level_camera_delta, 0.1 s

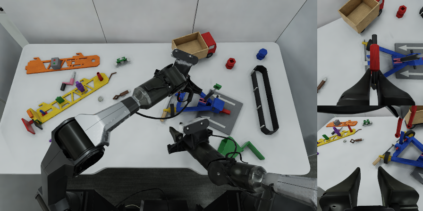R 47 697 223, -47 55 69, 88 23 42, 30. L 64 670 378, 19 87 46, 89 4 -45, 8. Camera 847, -2 92 40, 100 2 0

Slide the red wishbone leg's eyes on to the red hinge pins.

R491528509501515493499 L500500500500500500492
